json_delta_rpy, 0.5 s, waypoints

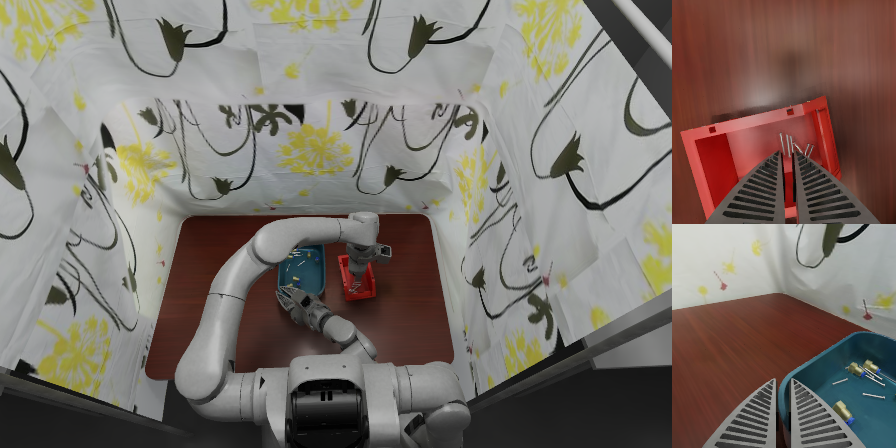R 402 145 62, 63 62 -46, 73 -68 9, 12. L 447 -119 60, 0 0 -100, -100 9 0, 10. Camera -135 -3 1289, 55 -4 -83, -5 -100 1

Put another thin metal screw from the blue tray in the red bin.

{"right": {"grip": 0.07}, "left": {"position": {"x": 20.9, "y": 64.9, "z": 47.4}, "rotation": {"roll": -0.4, "pitch": 0.0, "yaw": -2.0}, "grip": 0.14}}
